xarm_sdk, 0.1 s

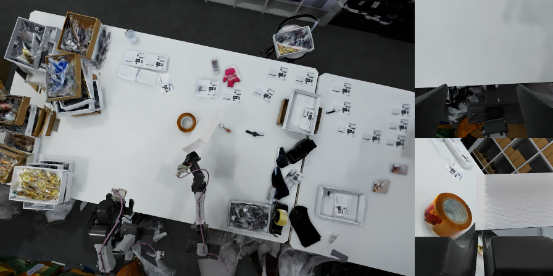R 639 7 210, 74 66 7, 42 -55 72, 4. L 280 272 307, 48 -2 -88, -2 -100 1, 87. Camera 658 -103 1503, 5 2 -100, 23 -97 0
right.set_servo_cartesian([639.4, 6.6, 209.7, 84.1, -43.8, 135.9])
right.set_gripper_position(41)
left.set_servo_cartesian([279.6, 271.8, 307.2, 179.0, -28.9, -0.7])
left.set_gripper_position(850)

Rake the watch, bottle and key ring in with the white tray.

right.set_servo_cartesian([670.3, -15.5, 248.5, 63.8, -51.4, 148.4])
right.set_gripper_position(0)
left.set_servo_cartesian([279.6, 271.8, 307.3, 179.1, -28.9, -0.7])
